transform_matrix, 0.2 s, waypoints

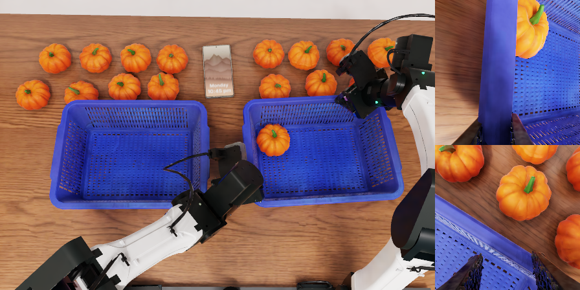R 457 -272 128, 42 29 -86, 62 -78 4, 36. L 268 -49 92, 53 -45 -72, 6 -83 56, 17. Camera 46 35 896, 35 -1 -94, 1 -100 1
right matrix: 0.666 0.619 0.416 0.457 0.549 -0.785 0.288 -0.272 0.505 0.037 -0.862 0.128; gripper: 0.036
left matrix: 0.848 0.057 0.528 0.268 0.338 -0.825 -0.453 -0.049 0.409 0.562 -0.719 0.092; gripper: 0.017

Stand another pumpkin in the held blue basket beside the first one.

right matrix: 0.552 0.713 0.434 0.494 0.638 -0.695 0.331 -0.340 0.537 0.094 -0.838 0.135
left gripper: 0.000
